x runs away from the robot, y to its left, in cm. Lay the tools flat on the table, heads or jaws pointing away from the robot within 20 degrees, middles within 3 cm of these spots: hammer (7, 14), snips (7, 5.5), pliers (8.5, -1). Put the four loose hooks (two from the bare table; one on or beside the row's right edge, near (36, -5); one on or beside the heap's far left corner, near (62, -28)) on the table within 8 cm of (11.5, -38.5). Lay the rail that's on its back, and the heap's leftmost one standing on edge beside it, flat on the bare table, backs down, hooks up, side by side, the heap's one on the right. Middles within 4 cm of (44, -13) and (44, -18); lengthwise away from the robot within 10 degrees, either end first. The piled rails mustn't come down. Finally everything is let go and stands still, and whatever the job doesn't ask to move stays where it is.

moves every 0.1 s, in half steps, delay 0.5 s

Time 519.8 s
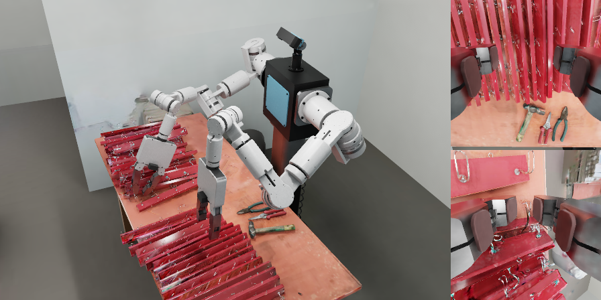C534 R398809616459587472416452475036e471732721 L482780530491599495459501591101e546726513

hold
hold
hold
hold
hold
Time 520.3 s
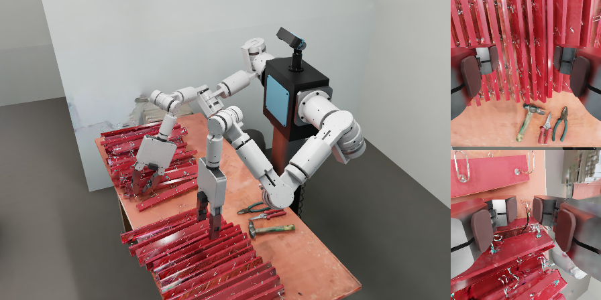C534 R398809616459587472416452475036e471732721 L482780530491599495459501591101e546726513

hold
hold
hold
hold
hold
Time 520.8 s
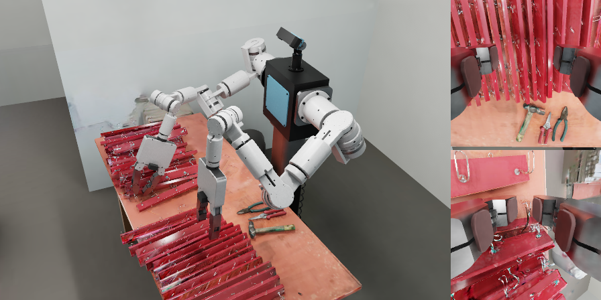C534 R398809616459587472416452475035e471732721 L482780530491599495459501591101e546726513

hold
hold
hold
hold
hold
